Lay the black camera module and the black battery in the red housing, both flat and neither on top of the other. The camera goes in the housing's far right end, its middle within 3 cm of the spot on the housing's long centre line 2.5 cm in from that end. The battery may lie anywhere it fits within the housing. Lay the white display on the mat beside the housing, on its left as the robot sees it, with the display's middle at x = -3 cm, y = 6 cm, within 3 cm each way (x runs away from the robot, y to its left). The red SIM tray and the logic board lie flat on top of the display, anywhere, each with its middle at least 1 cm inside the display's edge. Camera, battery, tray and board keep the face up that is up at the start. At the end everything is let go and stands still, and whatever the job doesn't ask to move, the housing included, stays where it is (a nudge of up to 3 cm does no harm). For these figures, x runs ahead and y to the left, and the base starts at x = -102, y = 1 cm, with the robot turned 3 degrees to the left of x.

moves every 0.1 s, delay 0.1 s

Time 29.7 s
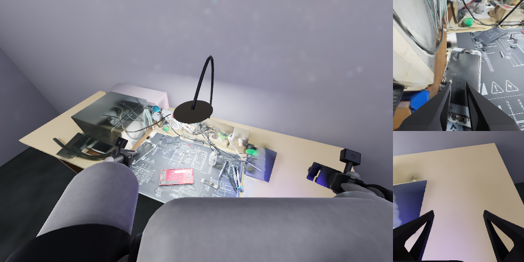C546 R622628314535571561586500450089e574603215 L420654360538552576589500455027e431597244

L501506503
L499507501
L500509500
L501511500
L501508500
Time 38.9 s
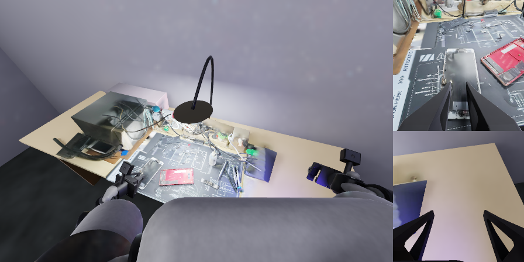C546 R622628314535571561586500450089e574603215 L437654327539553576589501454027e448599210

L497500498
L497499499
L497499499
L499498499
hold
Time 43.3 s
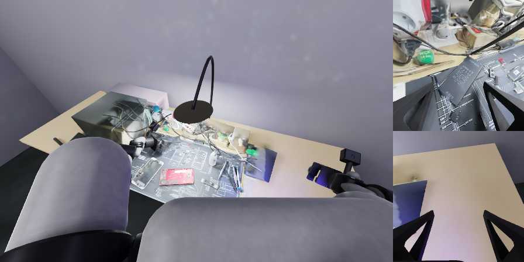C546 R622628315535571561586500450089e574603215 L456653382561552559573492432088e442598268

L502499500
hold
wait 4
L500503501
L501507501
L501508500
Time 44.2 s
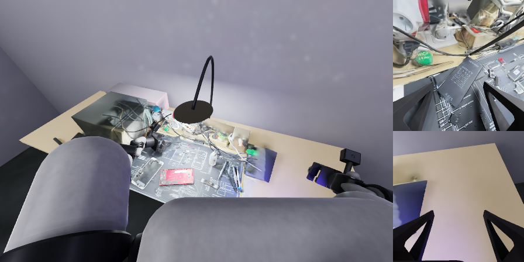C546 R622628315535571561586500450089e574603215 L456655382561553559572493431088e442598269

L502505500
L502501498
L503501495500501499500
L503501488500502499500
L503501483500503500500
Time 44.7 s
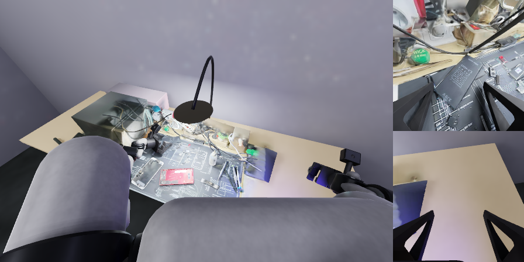C546 R622628315535571561586500450089e574603215 L458656381563551558571493430088e442598268

L501502479499503500500
L500503479499503500500
L499503479499503500500
L499502479499503500500
L498501482499503500500
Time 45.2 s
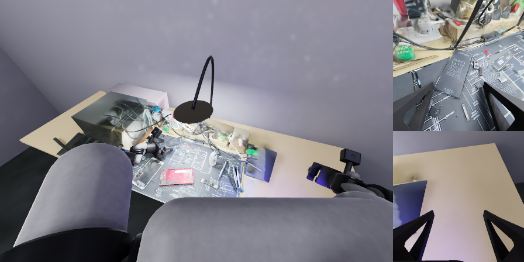C546 R622628315535571561586500450089e574603215 L460656372567551554566493425089e440600261

L497502485
L498495496499501500480
L498488504500500500480
L503489513501500502489
L507492518503499502500
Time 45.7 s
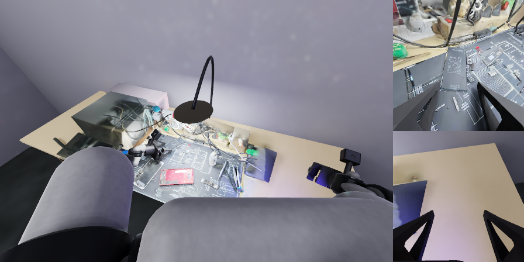C546 R622628315535571561586500450089e574603215 L461654370568552552564494423067e439600259

L508497517502499502500
L504501509
L503501507501499501500
L502498509
L505498510502499501500
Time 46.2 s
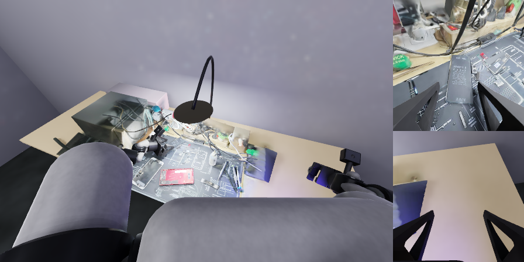C546 R622628315535571561586500450089e574603215 L464654375567552553564496423068e441599263

L504498509
L503499508502499501500
L503499509
L503499508502499501500
L502498505
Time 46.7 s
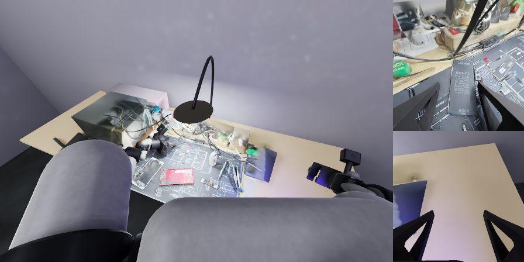C546 R622628315535571561586500450089e574603215 L466654378566552554564499423068e442599266

L499498503
L498499502
L498499502
L499499502
hold
hold
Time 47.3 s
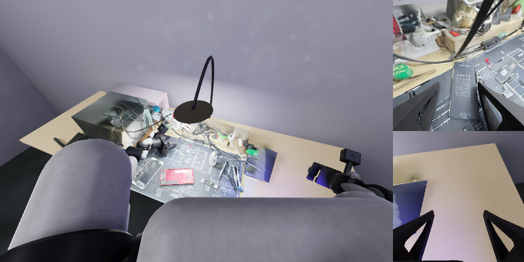C546 R622628315535571561586500450089e574603215 L466654379566552555564500423068e443599266

hold
L500499497500499500513
L501499494500499500513
L502499492500499500508
L501503490
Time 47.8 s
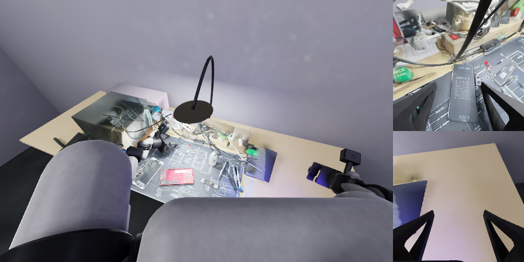C546 R622628315535571561586500450089e574603215 L468653378565551556565501424080e443600265

L500503491
L499502494
L498501497
L498500498
L498500498
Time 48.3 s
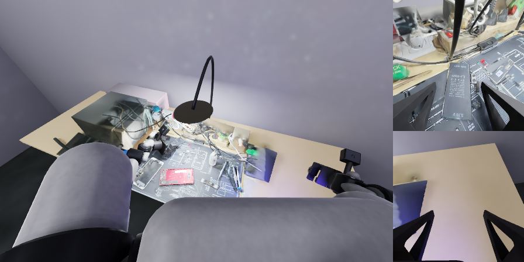C546 R622628315535571561586500450089e574603215 L468653376565551556565501424080e443601263

L499500498
L499501498
hold
hold
hold
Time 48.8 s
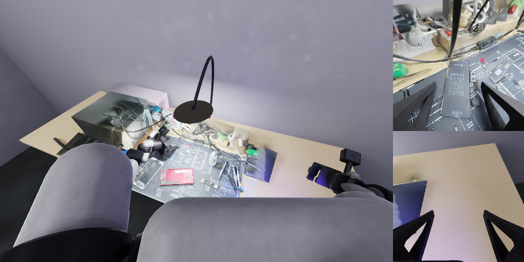C546 R622628314535571561586500450089e574603215 L468654376565551556565500424080e442601263

hold
L496500500500502500477
L494501500500505500477
L494502501500504500487
L497500503
L500500502
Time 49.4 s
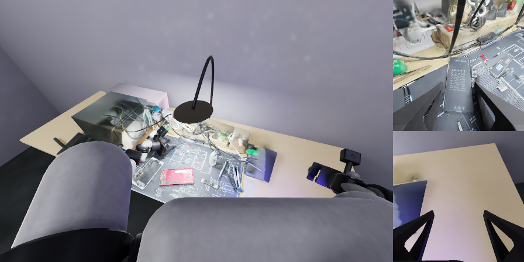C546 R622628315535571561586500450089e574603215 L466655376566552554563500422056e442600264

L501503501
L501503501
L502503502
L503503502
L503504500
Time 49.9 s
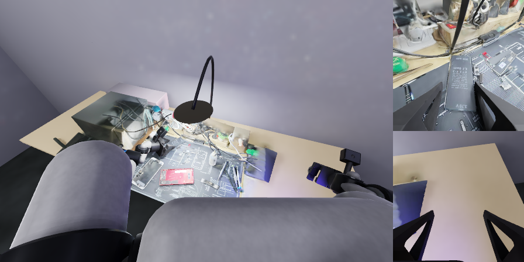C546 R622628315535571561586500450089e574603215 L465657376566552554563500422057e442599265

L502504499500501500480
L502503499499501500480
L502503499499501500487
L502502499500501500488
L502503499499501500488
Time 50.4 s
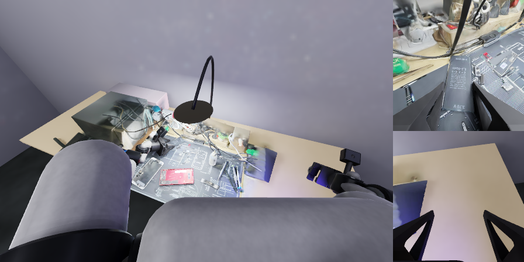C546 R622628315535571561586500450089e574603215 L465657376566551554563501422050e442599266

L502503499
L501502498
L501497498
L501493498
L498491496
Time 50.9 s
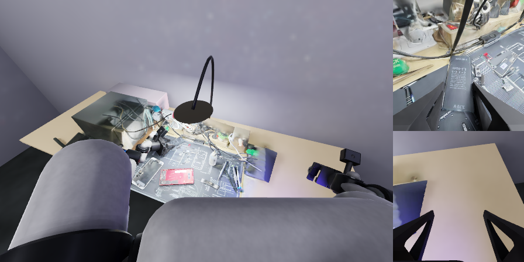C546 R622628315535571561586500450089e574603215 L466657376567552553563500422050e442599265

L495489496
L492488496
L491488495
L494491497
L497495499
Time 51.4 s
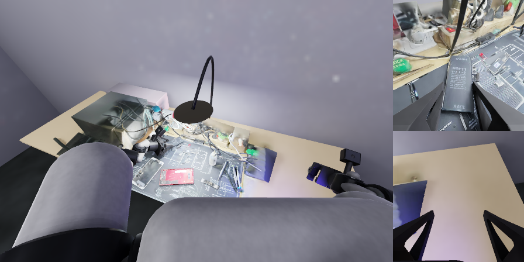C546 R622628314535571561586500450089e574603215 L463653374567552553562500422050e440599262

L500496500
L500496501
L500495501
L500495501
L500496501
L499498501
L499498501
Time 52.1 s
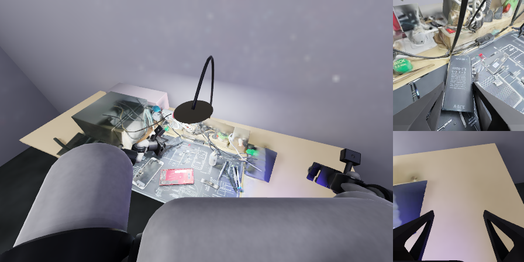C546 R622628315535571561586500450089e574603215 L463653374567552553562500422050e439599260

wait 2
L501497485500504500490
L503495470500509500490
L504497467500509501490
L504501465500510501490
L506498463501512500490
L504498465501512500490
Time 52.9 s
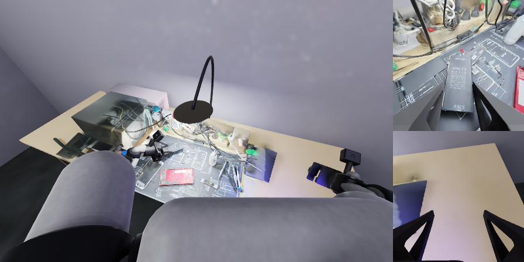C546 R622628314535571561586500450089e574603215 L465651359575552542549500413050e434599252

L505500464500513500490
L506500463500515500490
L504500469501513500490
L504500469501512500490
L505500468501512500490
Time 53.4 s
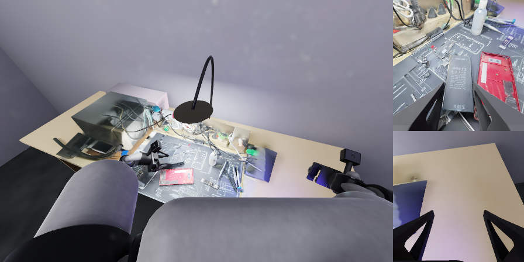C546 R622628314535571561586500450089e574603215 L466651342582552525529500404050e430596244

L505500469500511500490
L504501479500508500490
L503501484501506500490
L503501486501504500490
L503502485500503500490
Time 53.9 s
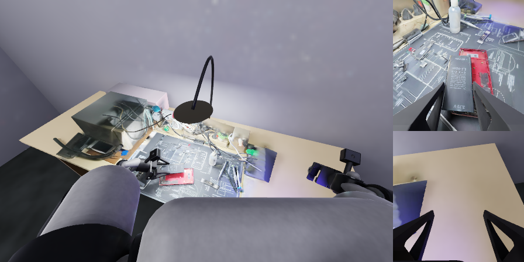C546 R622628314535571561586500450089e574603215 L467652332584552514517500401050e428594240

L503501488501503500490
L503501490501503500490
L503500491501503500490
L503500491501503500490
L502500492
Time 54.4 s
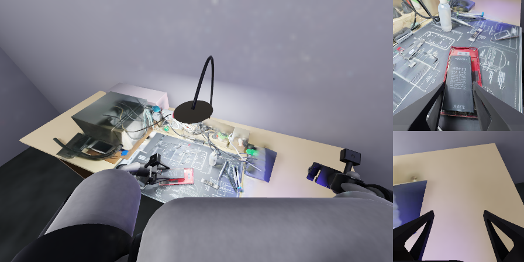C546 R622628314535571561586500450089e574603215 L468653327585552511513500401050e427594238

L502500493501502500490
L502499496
L502498498
L502498500
L501498500
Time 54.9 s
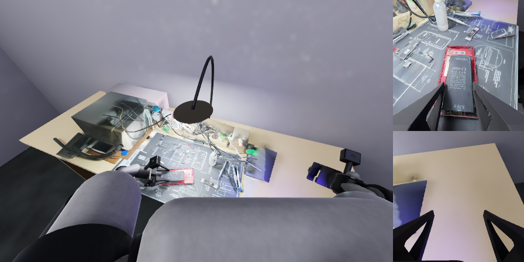C546 R622628314535571561586500450089e574603215 L468653326585552510512500401050e427594236

hold
hold
hold
hold
L501502501500501499490
L500505502500502500490
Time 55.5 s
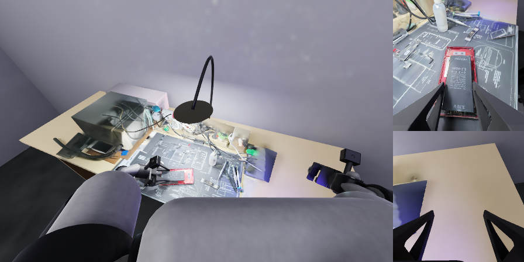C546 R622628314535571561586500450089e574603215 L468653325585552510510501401050e427594237

L500506502
L501503502
L502503501
L501504501
L502503501
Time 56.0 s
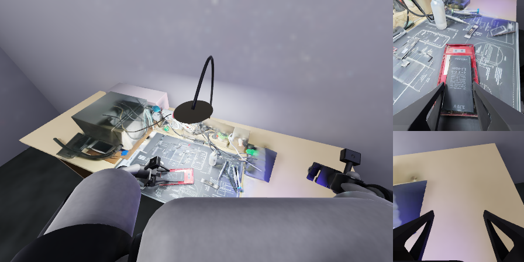C546 R622628314535571561586500450089e574603215 L468655326585552509509501400050e427594238

L501502501500501499514
L502501500500501499507
hold
L502500501
L502500501
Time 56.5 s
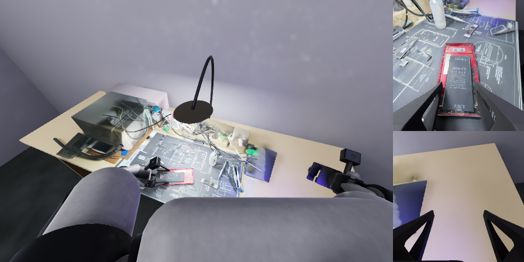C546 R622628314535571561586500450089e574603215 L468656326585552508509501400057e427594239

hold
hold
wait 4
L500493500
L500486500
L503484514500495500468
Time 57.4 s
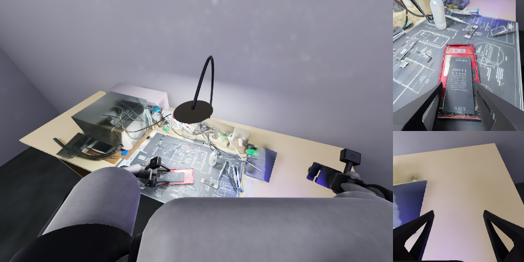C546 R622628314535571561586500450089e574603215 L469654326586551508508501400057e428595239

L503489527500490500468
L505494533501485499481
L508493534502483498500
L508496531501482498500
L507497530501483498500
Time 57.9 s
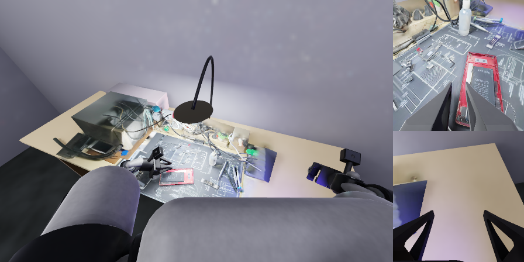C546 R622628314535571561586500450089e574603215 L470652340581550529533500406024e432597240

L507497532502483498500
L507496533502482498500
L509497536501482498500
L509498538501483498500
L505497525501490499500
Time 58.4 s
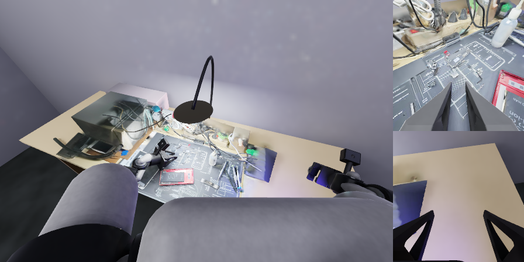C546 R622628314535571561586500450089e574603215 L475652357571547553560500420024e439603244

L501501522501492500500
L502504523500491500500
L505503525500491499500
L503498516501494499500
L500500512500495500500
